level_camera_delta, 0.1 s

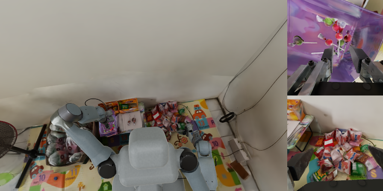R 298 1249 413, -32 57 76, 92 0 39, 101. L -330 1337 415, 4 100 -5, 49 -6 -87, 30. Camera 1635, -1 88 48, 100 1 0

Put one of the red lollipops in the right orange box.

L500506500501500500501
